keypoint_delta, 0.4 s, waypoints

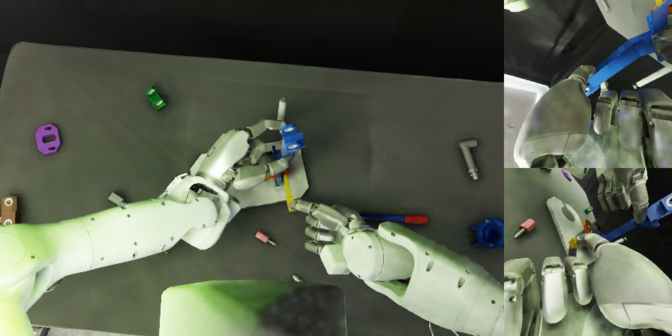R 78 990 219, -93 17 34, -18 -98 0, 10, tips -46 -82 194, -45 -100 194, -29 -73 101, -9 -77 96, 10 -85 87. L 65 886 305, 94 28 18, -19 0 98, 25, tips -44 80 195, -44 113 194, -23 80 98, -2 81 92, 15 86 84. Camera 1053, 0 96 28, 100 0 0

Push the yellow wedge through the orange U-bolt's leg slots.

R499499505498490499501510499t500500500m500500500 L500500500505500476495500524i500500500m500500500
